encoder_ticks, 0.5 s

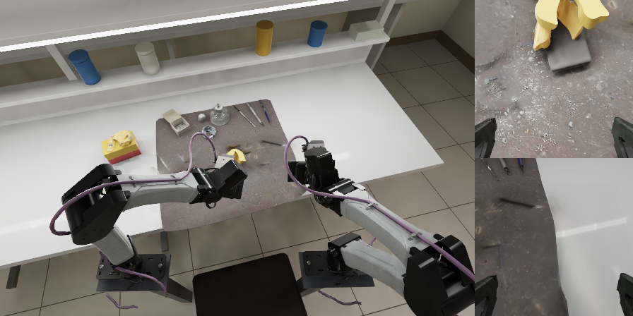R joints 23 57 26 -12 18 15, 287 -241 125, 77 0 -64, 0 -100 0, 89. L joints -59 97 55 -23 -26 -40, 256 33 77, 58 -10 -81, -21 -98 -3, 89. Camera -150 -22 861, 54 1 -84, -1 -100 -2
2312,2700,2349,1914,2248,2222,89,1380,3149,2672,1788,1747,1593,89

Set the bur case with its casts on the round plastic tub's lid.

2312,2699,2347,1914,2243,2220,90,1362,3303,2774,1816,1641,1440,90
